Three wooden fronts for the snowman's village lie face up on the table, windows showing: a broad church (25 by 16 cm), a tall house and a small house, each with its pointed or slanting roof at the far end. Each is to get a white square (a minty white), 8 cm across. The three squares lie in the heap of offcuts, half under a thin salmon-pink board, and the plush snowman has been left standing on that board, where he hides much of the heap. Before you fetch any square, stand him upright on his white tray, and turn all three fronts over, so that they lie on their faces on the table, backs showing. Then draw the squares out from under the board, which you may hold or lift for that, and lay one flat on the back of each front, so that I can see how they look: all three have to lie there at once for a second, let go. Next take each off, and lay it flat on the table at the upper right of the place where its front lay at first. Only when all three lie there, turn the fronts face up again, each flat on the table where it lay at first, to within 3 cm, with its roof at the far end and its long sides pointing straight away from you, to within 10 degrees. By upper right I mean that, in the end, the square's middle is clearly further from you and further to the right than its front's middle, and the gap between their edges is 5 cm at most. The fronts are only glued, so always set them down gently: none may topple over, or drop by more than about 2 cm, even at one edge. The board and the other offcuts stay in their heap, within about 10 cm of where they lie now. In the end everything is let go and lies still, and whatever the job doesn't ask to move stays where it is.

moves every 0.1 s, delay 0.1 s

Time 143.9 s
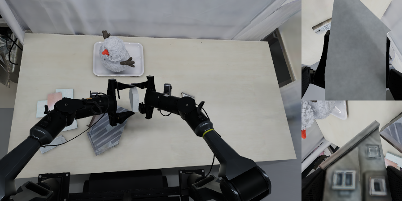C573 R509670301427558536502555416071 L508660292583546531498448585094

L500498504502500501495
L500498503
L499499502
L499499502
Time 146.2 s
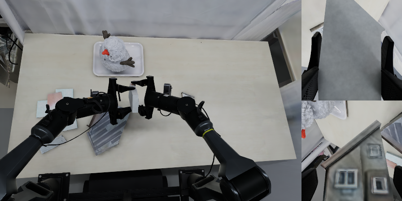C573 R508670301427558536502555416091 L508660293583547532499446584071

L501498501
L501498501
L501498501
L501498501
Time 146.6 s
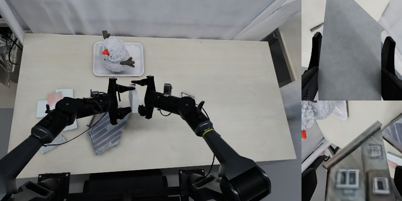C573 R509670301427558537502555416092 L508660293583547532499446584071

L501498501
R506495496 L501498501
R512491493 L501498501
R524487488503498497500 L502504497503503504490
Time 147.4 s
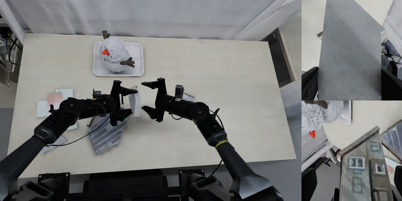C573 R520665297432561541509562422092 L510663290580554528513440579071

R555529502527490458500 L508542478527527534490
R557531504528486455500 L508541479527527534490
R557530505528484454500 L507540482527525533490
R558530504525480453500 L506537484525524531490
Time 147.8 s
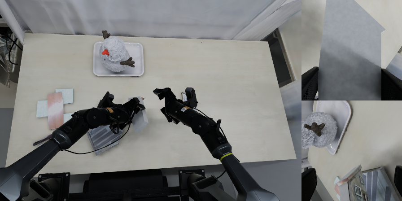C573 R537674296457573554546569444092 L514677281564574521559436549071

R560529505521479452500 L506534485525523530490
R563530506522478452500 L506532487524522528490
R564530506524476452500 L507530488525522527490
R564532505519475456500 L508532488525523527490
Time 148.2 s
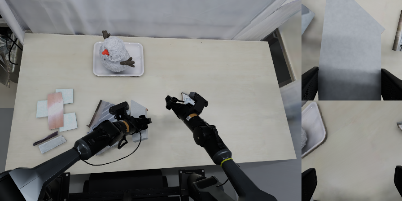C573 R558685297482573566586544474092 L516690273541588526588455514071

R563534505512475458500 L510535487525524528490
R550528504506479468500 L509540487523522527490
R537522503503483477500 L507544488522521526490
R518512502502489487500 L503541494516514518490
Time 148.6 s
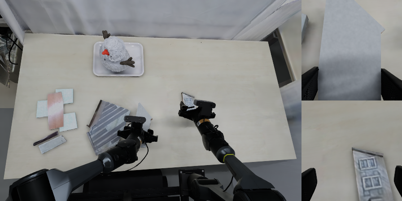C573 R578695299496568573600508499092 L519702268522589539597485481071

R506507501501493493500 L501537498510508510490
R501505500500496497500 L499528502505503505490
R501505499499497498500 L498523503503501502490
R500505499 L498517501
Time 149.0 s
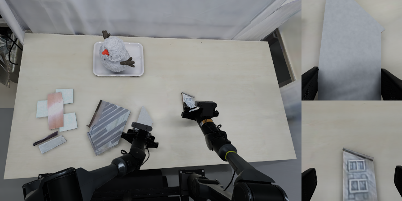C573 R581696299496567574600500505092 L521714267515587547596499471071

R499505499 L498512500
R499503499 L497508499
L496505499
L496504499
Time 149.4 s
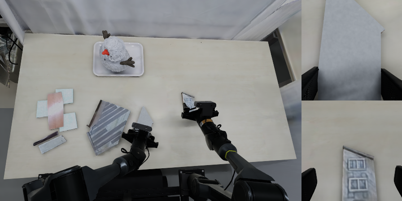C573 R581697299495568573600500507092 L521717267516586548596498471071

L496503499
L496503499
L496503499
L497502499
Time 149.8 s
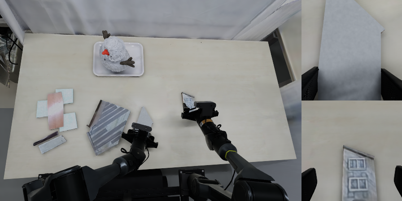C573 R581697299495568573600499507092 L521717267516586548596499471071

L498502499
L498501499
L498501500
L498501500
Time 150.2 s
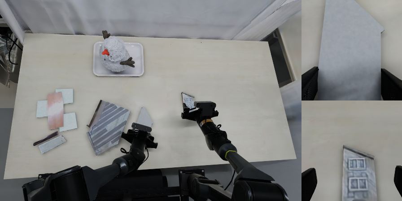C573 R581697299495568573600499507092 L521718267516586548595499470071

L498501500
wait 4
R501506504 L499500500499500500514
R502512507 L500499500
R503524514 L500498499500500500519
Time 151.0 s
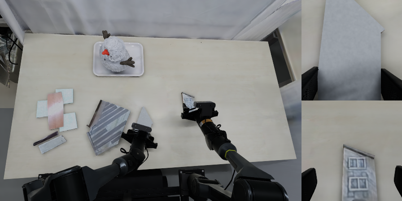C573 R581699299495568573600499508092 L520718266516586548595499469077

R505531521502502501500 L503496501500500500509
R506532524502502501500 L503490501
R506529524503502500500 L502485500
R504523521503502500500 L501473498
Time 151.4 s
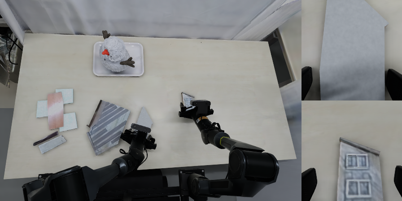C573 R582710303494570571600500508092 L520718265515587546595500469091

R503519518503502500500 L499463496
R502512514 L497451491
R501508511 L496445487
R500503509502501500489 L496450488
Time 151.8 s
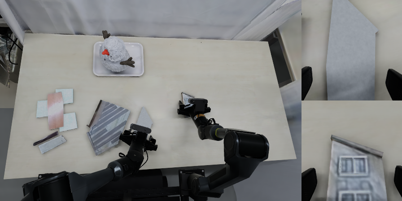C573 R583718307495569572600500507092 L519707264516587547595499470091

R500499507502501500489 L498458491
R500497506502501500486 L502473496
R500497505501500500491 L504483499
R500497505 L505489500
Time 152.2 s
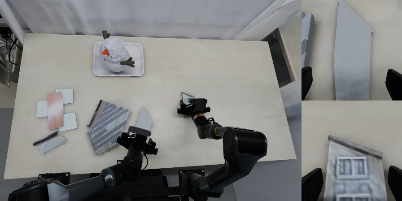C573 R583719308495569572600500506075 L517697261515587546595500470091

R500498504 L505490500
R500499502 L505490500
L506490501
R500500501500501500460 L505491501
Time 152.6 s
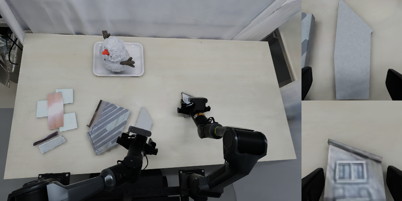C573 R583718309496568573600500506073 L517696261515587547595500470091

R500500500500501500460 L503494500
R499500500500500500460 L501498500
R499500499500500500460
R499500499500500500460
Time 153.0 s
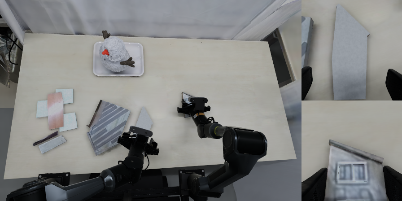C573 R583718309496568573600500506063 L518695261516587547595499469091

R499500500
hold
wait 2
R500494499 L496494505496495494500
R500488499 L492487509492490488500
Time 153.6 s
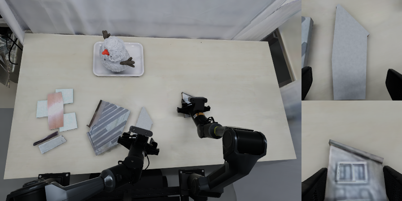C573 R583718309496568573600500506063 L518694261516587547595499470091

R493474498500501502490 L485475518483482477500
R487463498500503504490 L479467525477475469500
R468459496498509512490 L477463528474472465500
R453460494496513519490 L478462527474472464500
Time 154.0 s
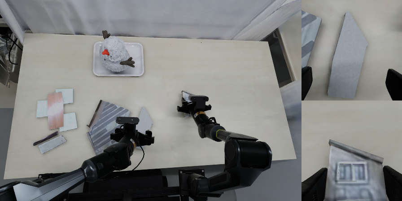C573 R580710309495568573600501505063 L513685267529589536596471494091

R441461493492518528490 L479462526475472464500
R436461494491521534490 L479461527475472464500
R433461495484523541490 L478459530474470462500
R432461494478523545490 L476457531472469461500
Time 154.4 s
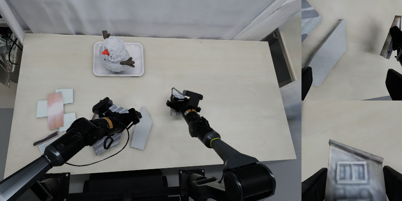C573 R560698307488572568594529485063 L505672276554580525571440538091

R431460493478523548490 L475456530471469460500
R430460492482522548490 L475455530470468459500
R431460492480520548490 L480464523475474467500
R432459494476518549490 L485473518480480474500
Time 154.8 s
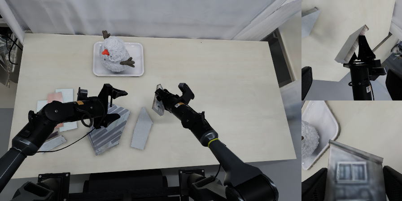C573 R538686305466576556562563452063 L497656288576558529520436574091

R434459494472515548490 L492486508488489485500
R434461494470512548490 L495496503493494492500
R447471494474508538490 L497501500496498497500
R460478494479504529490 L498503499497499499500
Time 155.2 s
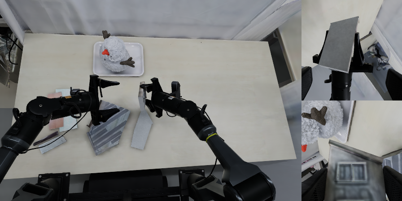C573 R517674303438565544516565426063 L495651291581548533500444583091

R477486496488502517490 L498503499
R488492498494500509490 L498503500
R495495499497500504490 L498503499
R497497499 L499502499
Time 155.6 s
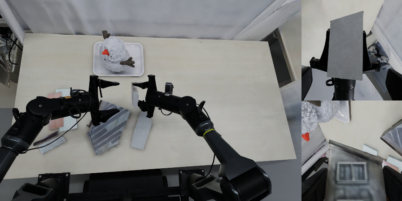C573 R510670303428559538502556417063 L494651291581548533499444583091

R497497500
R498497500
R498498499
hold
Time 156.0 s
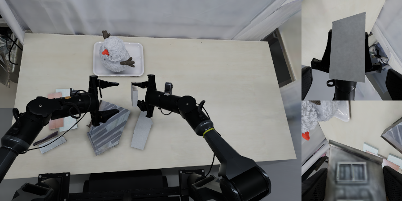C573 R509670303428558538501555417063 L494651291581548532499445584091

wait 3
L506503501
L513506503
L522511506
L530517510
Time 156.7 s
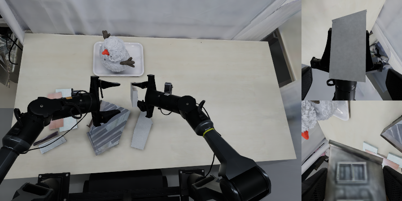C573 R509670302427558537501555417063 L497652290582548531499446584091

L530518513
L527515514502499500500
L520511513
L515508510
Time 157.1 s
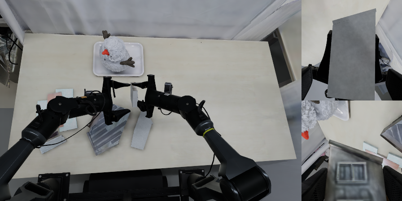C573 R509670302427558537501555417063 L505657293582548532498447585091

L509504508502500501489
L506502506502500501489
L504502505502500501494
L503502505
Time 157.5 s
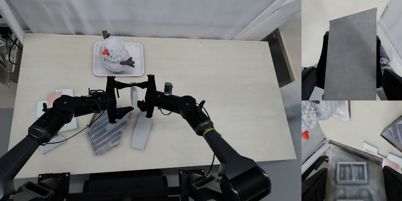C573 R509670302427558537501555417063 L507658294582548532498447585081

L503502505
L503502504
L502502503502500501491
L501501502501500501491
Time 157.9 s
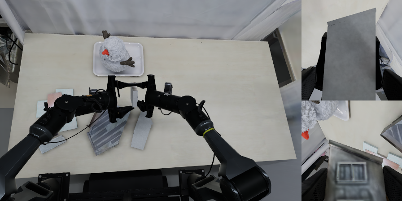C573 R509669302427558537501555417063 L508659295582548532498446584079

L501500501501500500495
hold
hold
hold
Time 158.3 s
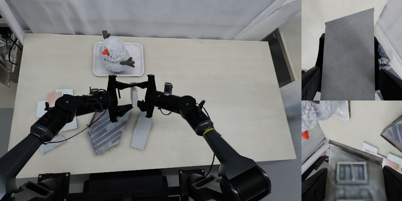C573 R509669302427558537501555417063 L508659295582548533498445584072

L500501500499500500460
L500501500499500500460
L499501500499500500460
L499501500499500500460
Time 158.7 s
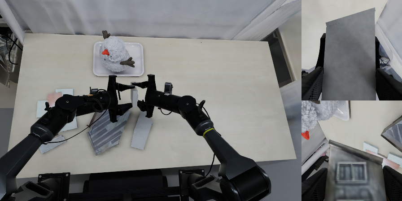C573 R509669303427558537501555417063 L508659295582548533498445584062

L500500500500500500460
hold
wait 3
R500500500500500500522
R500500500500500500522
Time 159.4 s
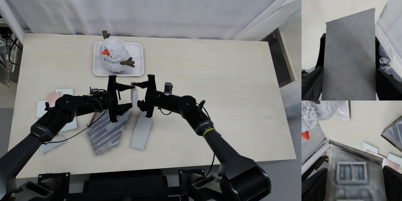C573 R509669303427558537501555417065 L508659295582548533498445584062

R500500500500500500517
hold
hold
hold
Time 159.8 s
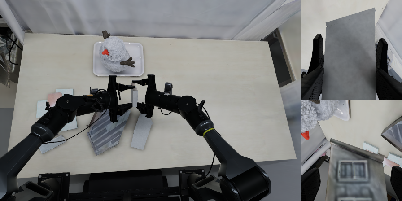C573 R509669302427558537501555416083 L508659295581548533499445584062

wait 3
R505496497
R511491494
R525486488501498498500 L504505496503504504490
R538483485502496495500 L509511492507507509490
R553493485505489486500 L520523483515515518490
R562504485507483479500 L529533477521521526490
